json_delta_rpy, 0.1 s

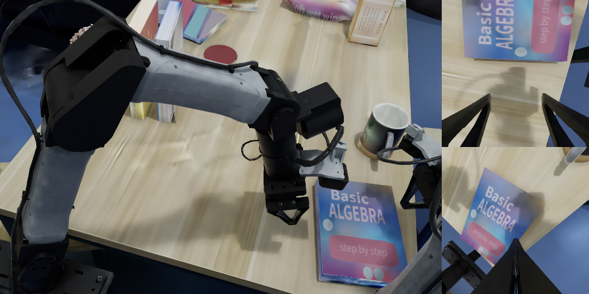R 286 -317 88, 3 34 -94, 64 -72 -25, 0. L 230 -113 81, 3 -32 -95, -98 -21 4, 80. Camera -230 -61 696, 66 12 -75, 26 -96 8

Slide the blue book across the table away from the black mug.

{"right": {"position": {"x": -0.5, "y": -3.6, "z": -0.9}, "rotation": {"roll": 0.1, "pitch": 0.6, "yaw": 0.0}}, "left": {"position": {"x": 0.6, "y": -3.6, "z": -0.9}, "rotation": {"roll": 0.1, "pitch": 0.0, "yaw": -0.2}, "grip": 0.80}}
